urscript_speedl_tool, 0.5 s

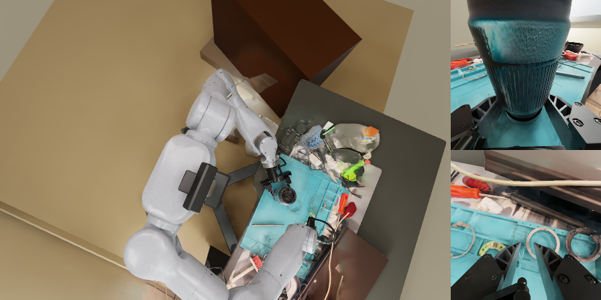R 385 1016 -184, 49 86 -11, -22 0 -98, 22. L 254 1017 -18, 35 38 -86, -93 -1 -38, 59. Camera 1039, 0 98 19, 100 0 0

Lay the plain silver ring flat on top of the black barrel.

speedl(in_tool([-0.005, 0.001, 0.017, 0.00, 0.00, 0.00]), a=5) # right
rq_move(199) # right
speedl(in_tool([0.000, 0.000, 0.000, 0.00, 0.00, 0.00]), a=5) # left
rq_move(117) # left
